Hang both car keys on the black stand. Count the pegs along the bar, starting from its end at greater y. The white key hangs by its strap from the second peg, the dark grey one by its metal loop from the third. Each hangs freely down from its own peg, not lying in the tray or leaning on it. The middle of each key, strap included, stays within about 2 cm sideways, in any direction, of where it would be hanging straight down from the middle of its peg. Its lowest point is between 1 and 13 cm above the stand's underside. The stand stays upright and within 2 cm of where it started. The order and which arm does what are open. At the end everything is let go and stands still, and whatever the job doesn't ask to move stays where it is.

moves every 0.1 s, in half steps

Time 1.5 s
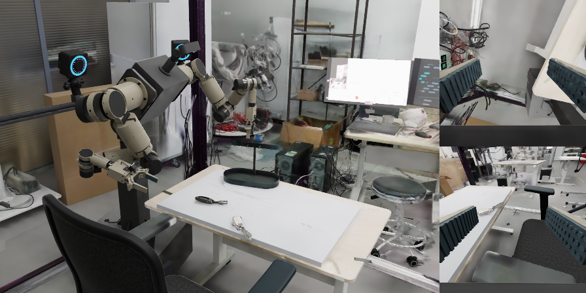C520 R437672600590530469466506406077e420660653 L543690800497600499470498405076e511652834

R511508494504498501500
R521514488510496503500
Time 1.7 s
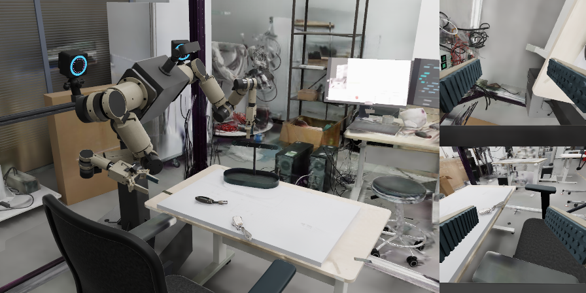C520 R439674599590532471467508406077e421660653 L543690800497600499470498405076e511652834

R540526481518494504494
R556538473527490505494
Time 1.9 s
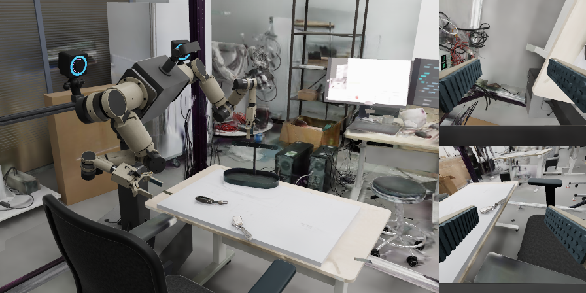C520 R442677598590535475468514406076e422660651 L543690800497600499470498405076e511652834

R575544467535488509490
R591552463538490512493
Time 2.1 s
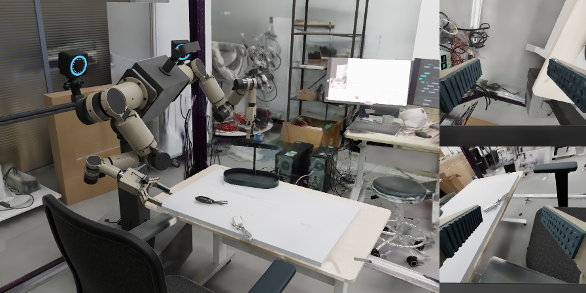C520 R453684593589543487472529408068e427658646 L543690800497600499470498405076e511652834

R601550468538492516490
R605548473539494520494
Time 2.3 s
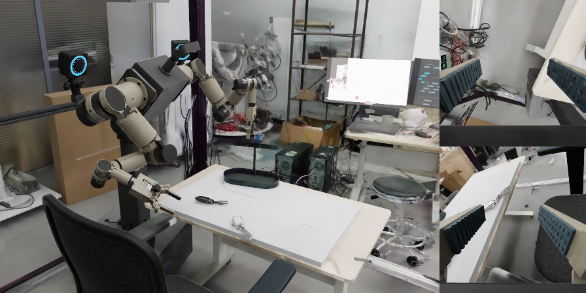C520 R464690590586551496471541413063e433654643 L543690800497600499470498405076e511652834

R600534481533498522491
R597526491528502524494
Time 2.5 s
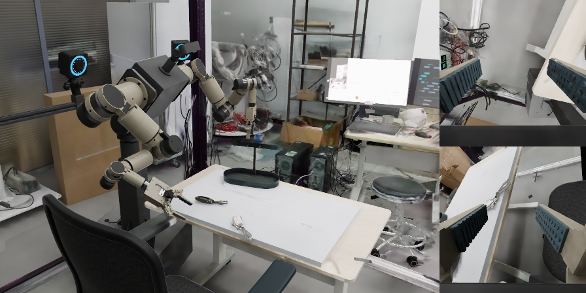C520 R472694588582558502468547418060e437650641 L543690800497600499470498405076e511652834

R589522498525506527492e458534524
R580516505520506527495e399592498
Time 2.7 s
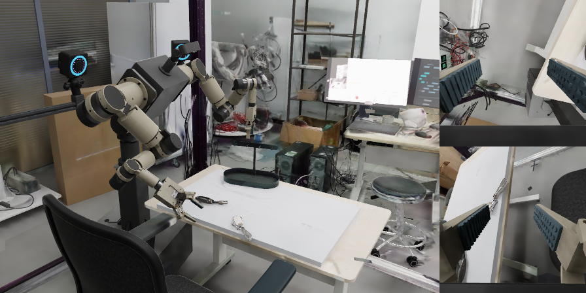C520 R484696587574567506458552426053e431655642 L543690800497600499470498405076e511652834

R578522517515506529493
R571526519513510531495e388588383
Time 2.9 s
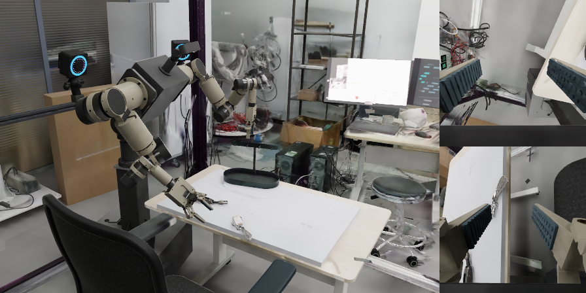C520 R492698588567574507450552431050e420665635 L543690800497600499470498405076e511652834

R569524522514512533495e418554336
R573524527510512535500e471508324
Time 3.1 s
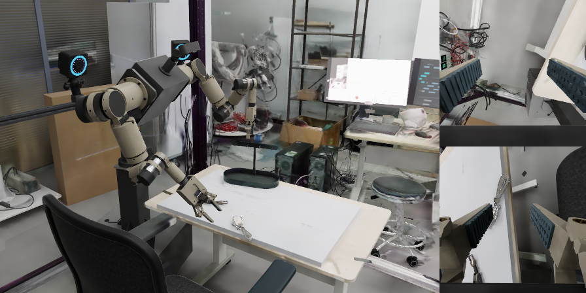C520 R500700591559580508441550436047e414668619 L543690800497600499470498405076e511652834

R578526527507518538500e525460325
R578524527504524541500
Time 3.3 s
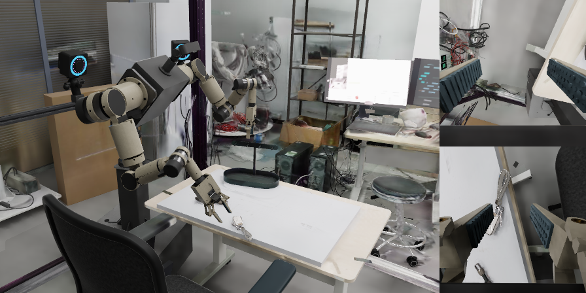C520 R508703594546588507429542444047e419663602 L543690800497600499470498405076e511652834

R576516528499526539500
R578510534498526535500
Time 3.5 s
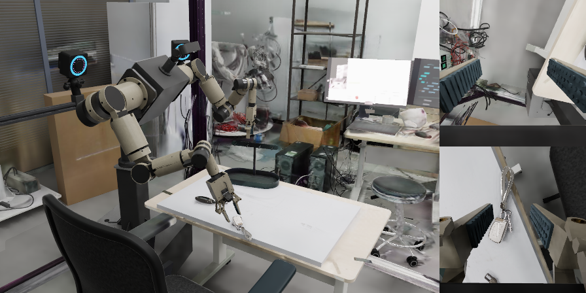C520 R517706598533594502417530452047e431652595 L543690800497600499470498405076e511652834

R559506523496520525500
R543500521495516517500e574414510
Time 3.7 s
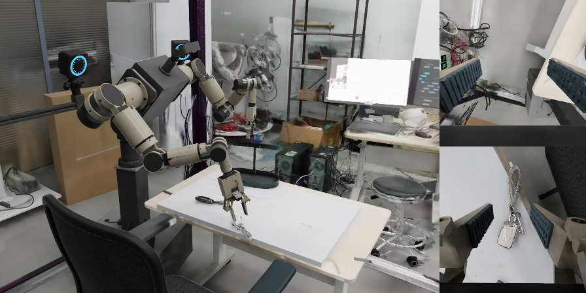C520 R523707600525597499412522458046e441642595 L543690800497600499470498405076e511652834

R526502512498510511500
R515498507498506505500
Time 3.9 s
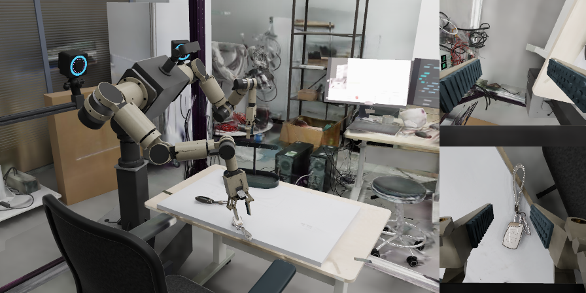C520 R525707601521598497410518461046e446636597 L543690800497600499470498405076e511652834

R506500504
Re504488492
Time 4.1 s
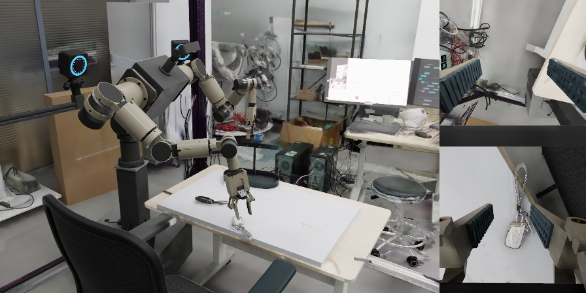C520 R525707602520598497409518462046e447634598 L543690800497600499470498405076e511652834

Re503490490
hold
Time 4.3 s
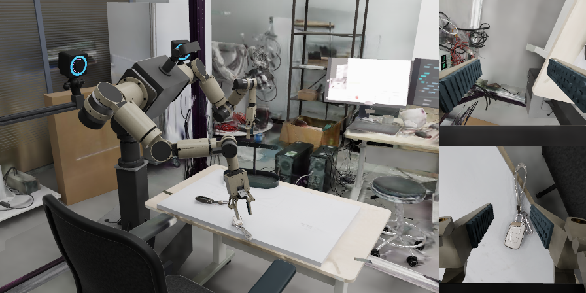C520 R525707602520598496409517461046e447633596 L543690800497600499470498405076e511652834

hold
hold
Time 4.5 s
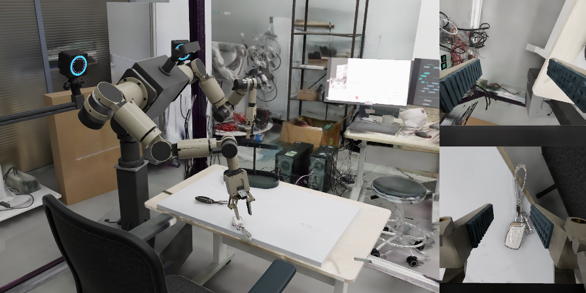C520 R525707602520598496409517462046e447633596 L543690800497600499470498405076e511652834

hold
hold
R497514499500502500491
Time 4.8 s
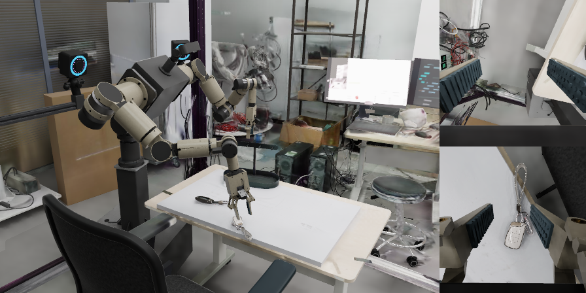C520 R525707602520598496409518461046e447633596 L543690800497600499470498405076e511652834

R496528495500502500491
R494540494501502502482
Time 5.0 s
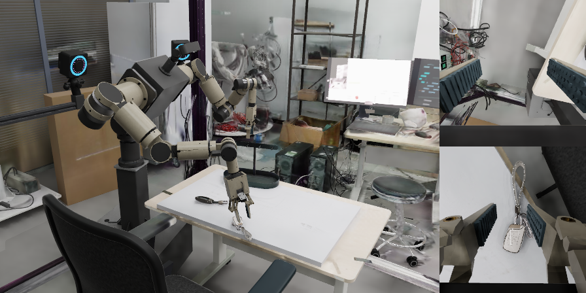C520 R525711601520598496409518463036e446635596 L543690800497600499470498405076e511652834

R493550492501504502487e495500487
R496542495500502500492e499494485
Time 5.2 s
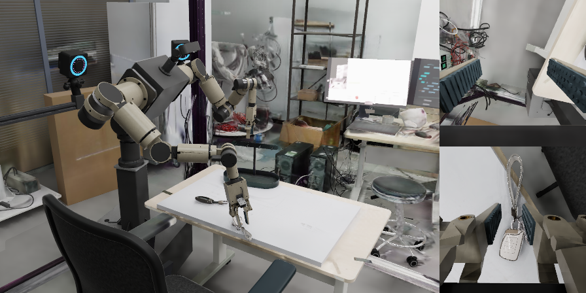C520 R525716601520598497408518464026e446634596 L543690800497600499470498405076e511652834

R499534492
R504528499
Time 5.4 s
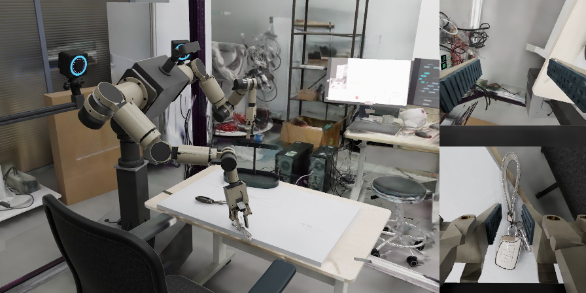C520 R525720600520598496408517464026e446634596 L543690800497600499470498405076e511652834

R504524501
R502514499500500500474e508486497
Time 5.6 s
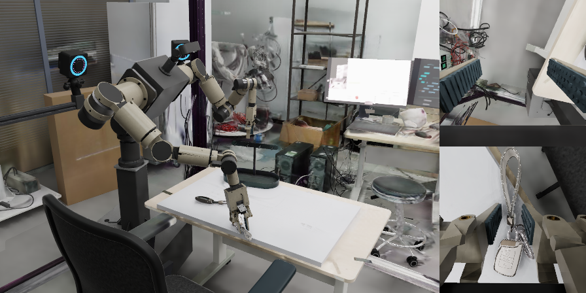C520 R525722600520598496408518464020e447634596 L543690800497600499470498405076e511652834

R500502500500500500474e504490492
R499500498500500500485
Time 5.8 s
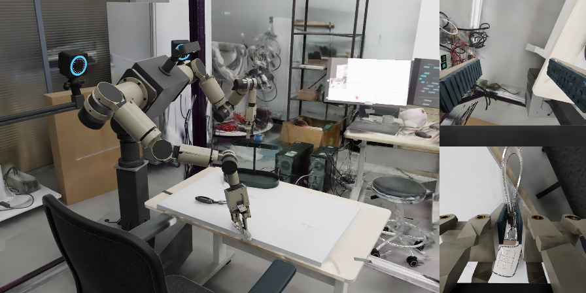C520 R525722600520598496408518464010e447633596 L543690800497600499470498405076e511652834

R500500500500500500490
R498500501500500500490
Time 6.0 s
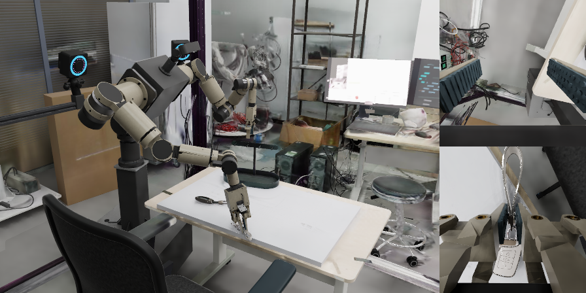C520 R525722600520598496408518464010e447633596 L543690800497600499470498405076e511652834

R500500500500500500490
R499502498
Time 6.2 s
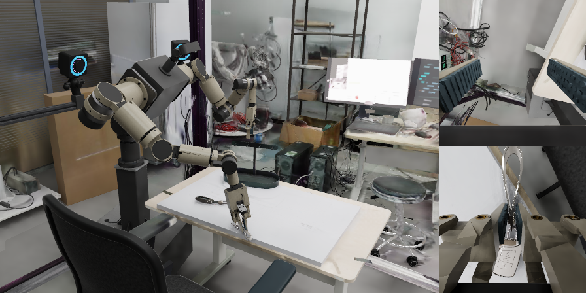C520 R525722600520598496408518464010e447633596 L543690800497600499470498405076e511652834

hold
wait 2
R498486501
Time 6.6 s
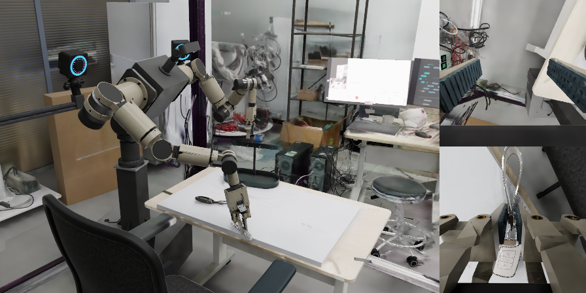C520 R525722600520598496408518464010e447633596 L543690800497600499470498405076e511652834

R496474501
R500454511501494497490
